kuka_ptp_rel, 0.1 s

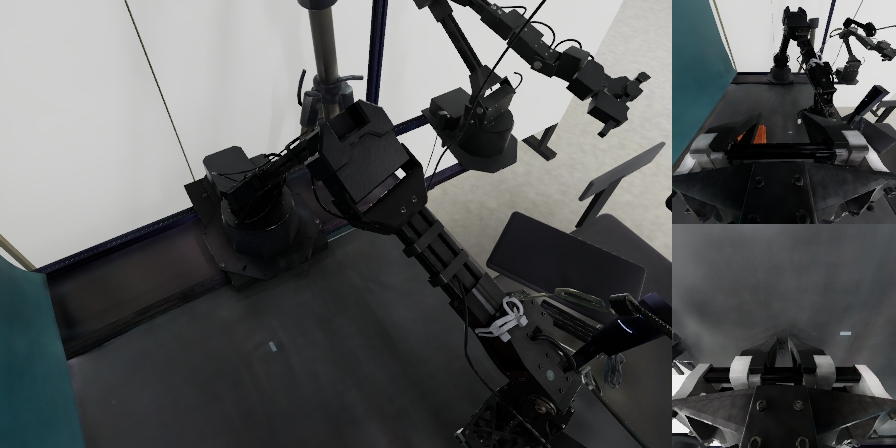R joints 16 39 -12 0 63 17, -143 8 12, 1 0 -100, 100 -1 1, 14. L joints -1 -55 69 -2 -15 1, -5 182 274, -2 -98 -21, -100 1 2, 66. Camera 123 11 689, -30 -52 -80, -86 51 0

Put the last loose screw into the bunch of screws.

R: PTP_REL {A1 0.24, A2 -2.66, A3 2.36, A4 -0.17, A5 0.26, A6 0.39}
R: GRIP(20.8)
